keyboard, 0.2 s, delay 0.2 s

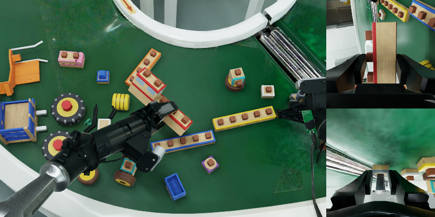R 350 998 501, -6 71 70, -100 0 -8, 31. L 14 878 409, 74 39 55, -38 92 -14, 43. Camera 1019, 0 90 43, 100 0 0

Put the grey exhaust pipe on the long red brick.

R> d2 r7 s1 x31 L> x43
